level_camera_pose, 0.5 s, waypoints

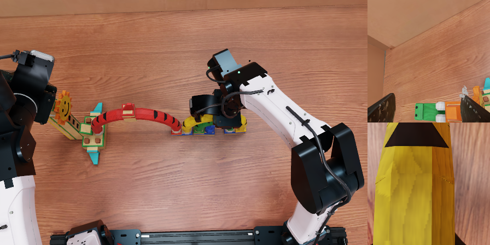R 87 815 302, -17 99 0, -3 0 100, 28. L -316 553 289, -23 57 79, 85 51 -12, 55. Camera 908, -1 94 34, 100 1 0
R522704325483599500497500600028 L421638322477557579585551488055

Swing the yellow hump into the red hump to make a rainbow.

R521702314482598507532499595000
